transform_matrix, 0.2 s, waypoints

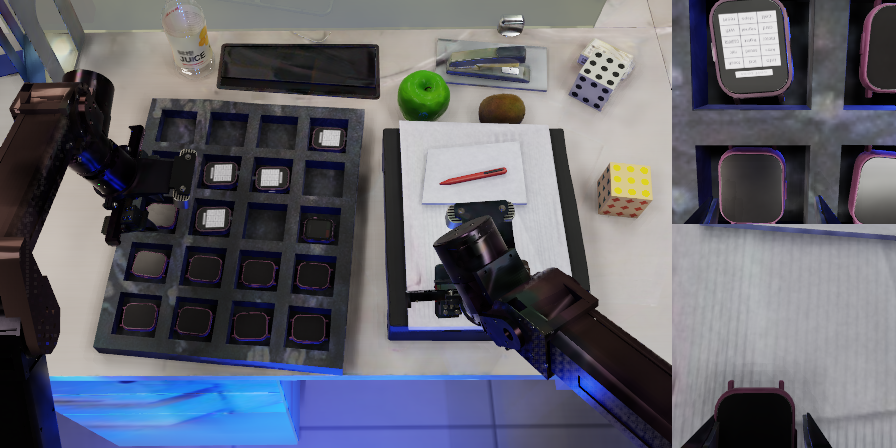R 317 -161 118, 52 0 -86, 4 -100 3, 38. L 450 256 54, 0 -29 -96, -100 9 -2, 43. Camera 1 0 914, 45 0 -90, 0 -100 -1
right matrix: 0.855 0.043 0.517 0.317 0.053 -0.999 -0.004 -0.161 0.516 0.031 -0.856 0.118; gripper: 0.038
left matrix: -0.093 -0.996 -0.002 0.450 -0.954 0.090 -0.285 0.256 0.284 -0.025 -0.958 0.054; gripper: 0.043

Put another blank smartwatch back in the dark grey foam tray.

right matrix: 0.789 0.364 0.495 0.344 0.333 -0.930 0.155 -0.103 0.517 0.043 -0.855 0.121; gripper: 0.028
left matrix: -0.094 -0.995 0.032 0.439 -0.944 0.079 -0.321 0.261 0.317 -0.061 -0.947 0.070; gripper: 0.051
